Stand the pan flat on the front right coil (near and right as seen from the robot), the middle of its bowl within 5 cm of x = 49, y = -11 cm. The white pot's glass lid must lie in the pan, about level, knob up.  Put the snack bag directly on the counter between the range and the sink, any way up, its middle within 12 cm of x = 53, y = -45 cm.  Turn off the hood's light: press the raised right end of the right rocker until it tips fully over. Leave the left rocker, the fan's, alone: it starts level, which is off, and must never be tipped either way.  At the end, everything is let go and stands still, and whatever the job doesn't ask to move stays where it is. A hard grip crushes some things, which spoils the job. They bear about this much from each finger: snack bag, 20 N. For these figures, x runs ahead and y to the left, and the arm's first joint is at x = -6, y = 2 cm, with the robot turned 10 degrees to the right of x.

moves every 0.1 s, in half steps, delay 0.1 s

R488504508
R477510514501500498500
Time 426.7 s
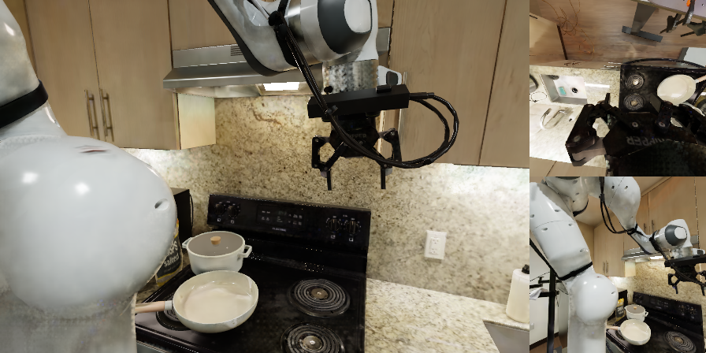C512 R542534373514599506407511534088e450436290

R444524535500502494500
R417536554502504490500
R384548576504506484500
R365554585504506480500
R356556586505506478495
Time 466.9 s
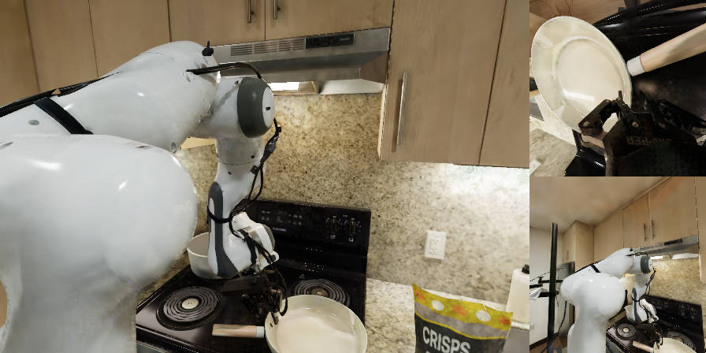C512 R505654433531594487412534534039e478494380

R471410512
R456372518501500498500
R443346524504498500500
R433348548514494502507
R424360568524490504507
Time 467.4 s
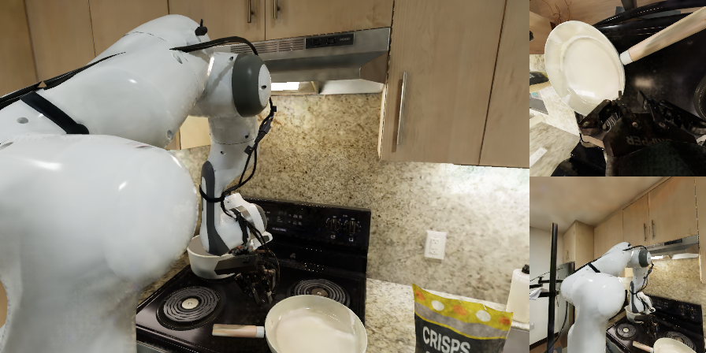C512 R499637440531595490412532535039e475484376

R422392593536486506514
R420422614546484508510
R422444630552484511515
R426456636556484510507
R427462645554484510513
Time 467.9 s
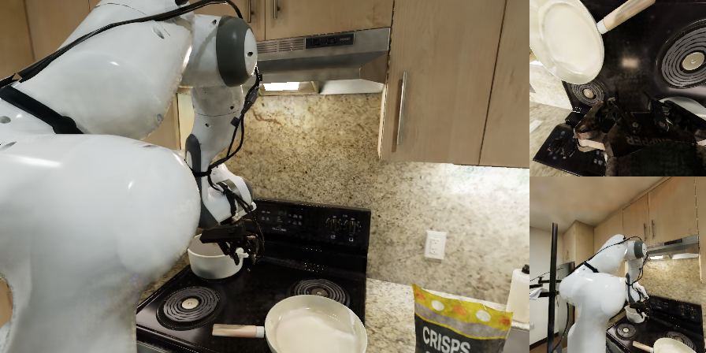C512 R484617461525595517407519532058e469473372

R423466654554484510506
R416478660548484509511
R409490663544484509507
R399506662534488506507
R396518658528490505500
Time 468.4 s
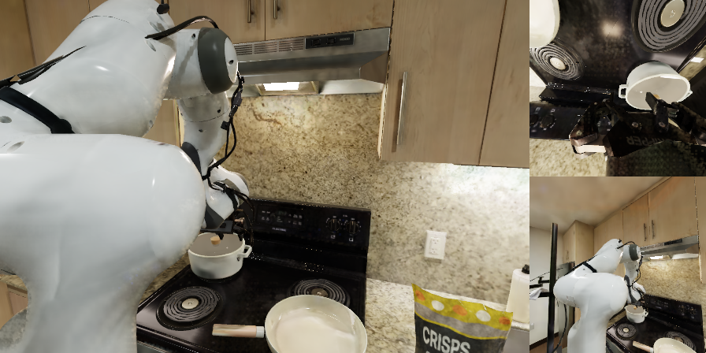C512 R469608487517587546404504527072e460479377

R397530646520492504500
R405536632514496503500
R422540611508498501500
R435536594
R455532572
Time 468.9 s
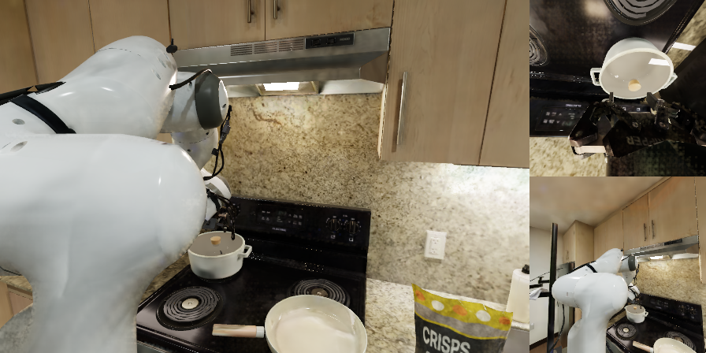C512 R452610508513583554403500524074e455493383

R471526555
R487522538
R495520524
R498518516
R498516510
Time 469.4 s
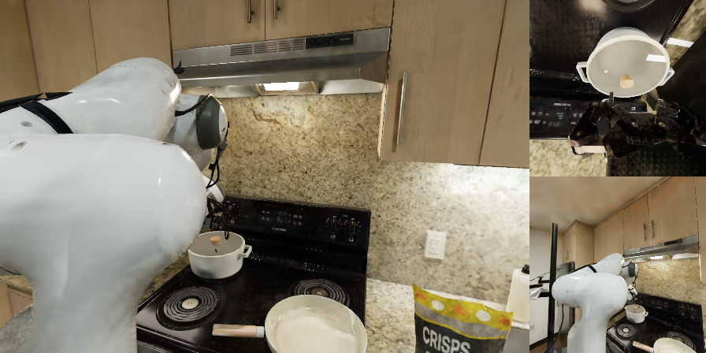C512 R447612515513582555403500524074e454502385

R496514509
R495514507
R495514507
R496510505
R498506504
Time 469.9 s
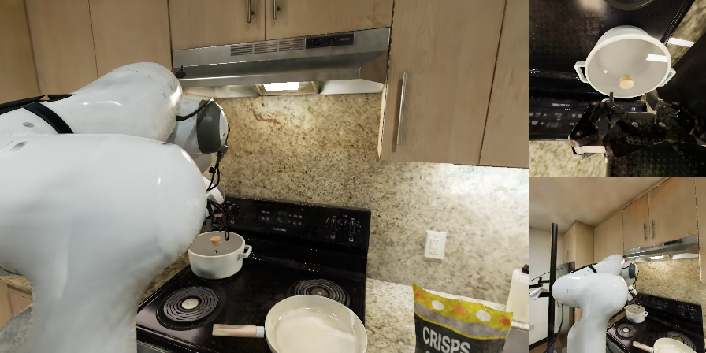C512 R447613516513582556403500523074e455504385

hold
hold
hold
hold
R500498496
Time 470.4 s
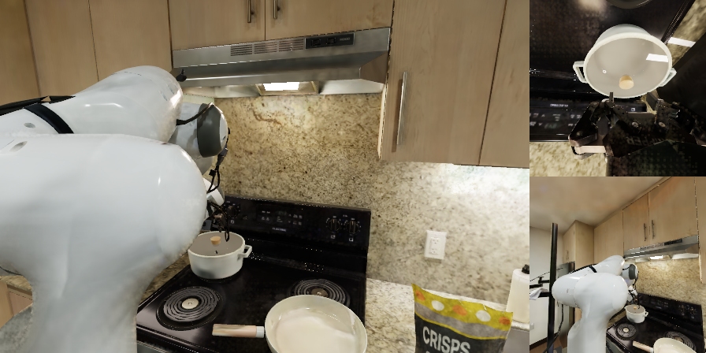C512 R447614517513582556403500523074e455506385

R500500496
R500500496
R500500496
R500500496
R500500496
R500508500
R502518505
R504538517
R503556529
R505564541
R506568548
R509562551
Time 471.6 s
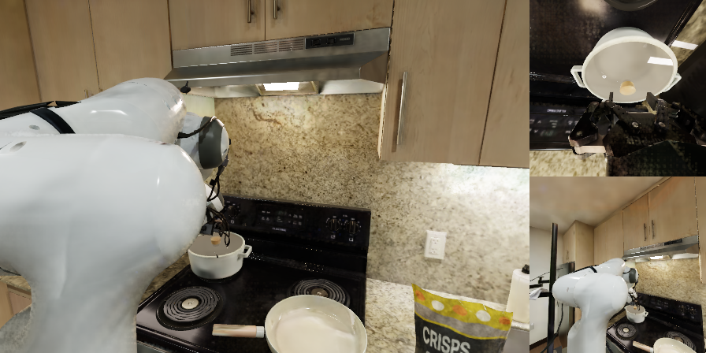C512 R447620518513583554403501523074e455512386

R510556554
R510542550506500500500
R508530542506500500500
R508516534507500499500
R507506525507502499500
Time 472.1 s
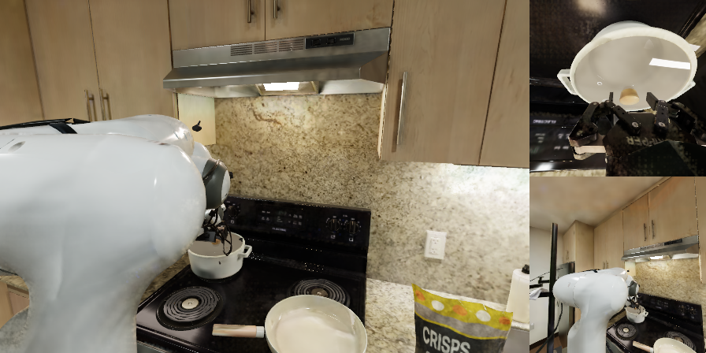C512 R448630524513584553403500523074e455530385

R505500519507502499460
R503498514504500500460
R500498511504500500460
R498498510504500500460
R500502506503500499460
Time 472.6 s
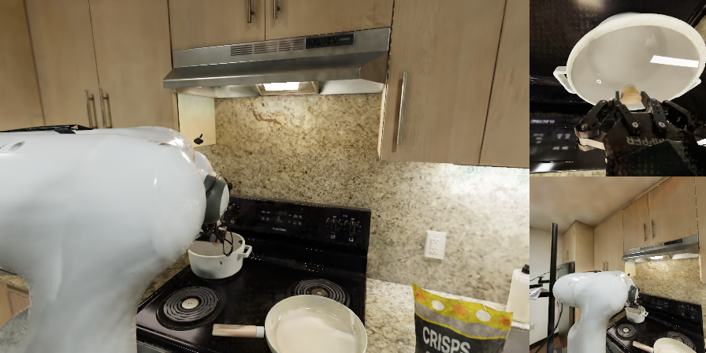C512 R449630526513583555403500523048e455536384

R498504504503500499460
R497504501500500500460
R498504499500500500460
R499504497
R499504497
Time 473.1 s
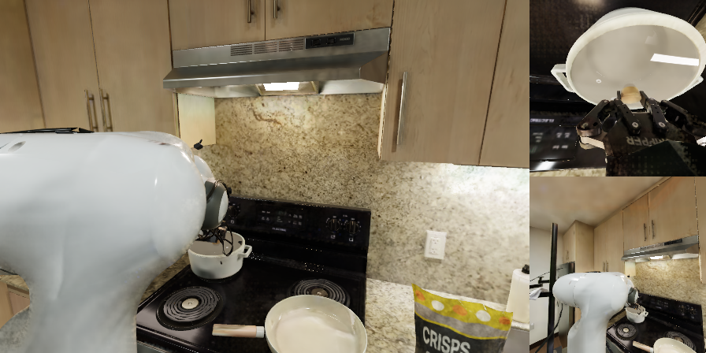C512 R449630527513582556403500523045e454539383

R500504496
R500504496
R500504496
R500504496
R500504496
R500504496
R500504496
R500504496
R500504496
R500504496
R500504496
R500504496
R500504496
R500504496
R500504496
R500488496
R500474496
R504446491498502499490
R512418488500506500490
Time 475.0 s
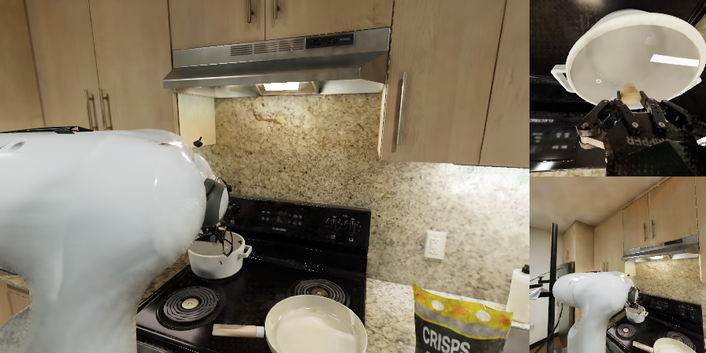C512 R448630526513582555403500523045e454536383

R542414461503520499490
R569412438503530497490
R594424409503542497490
R606436386503548499490
R608446369503552499490
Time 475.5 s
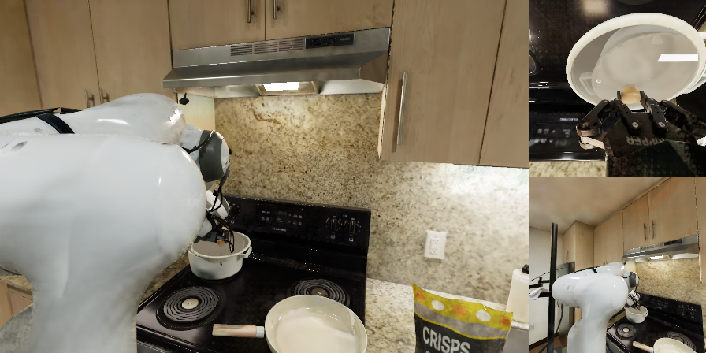C512 R458626516522583552407501537045e454516386

R600450364504554502490
R589448368506554502490
R580448375507552503490
R575448382508550501490
R573452385508550501490
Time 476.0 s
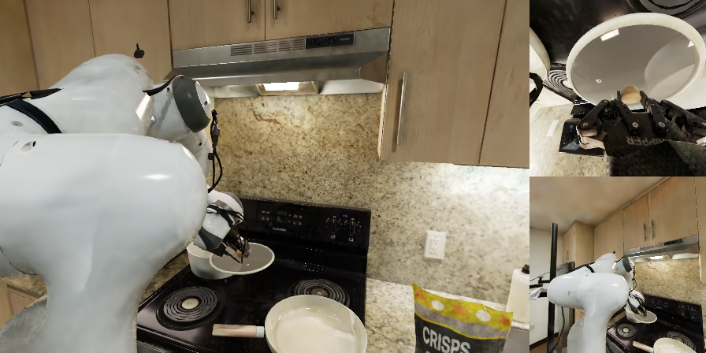C512 R483627489540583539427503568045e447498384

R574456390508550501490
R572460393508550501490
R572464398507548503490
R571466402508548501490
R574466405508548501490
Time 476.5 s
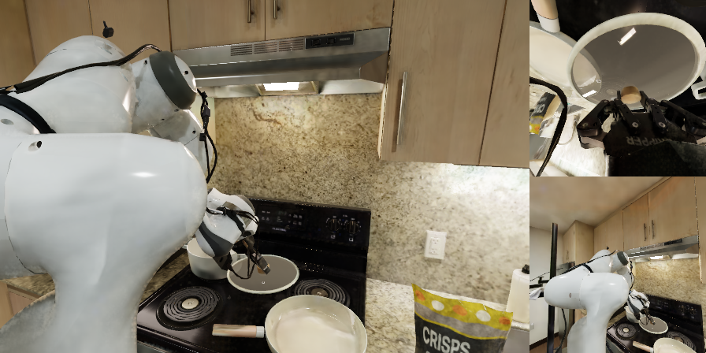C512 R503628463552583522455504589045e442490381

R575468408508548501490
R575468408508550501490
R576470410509550499490
R580472412507550499490
R581474414506548500490
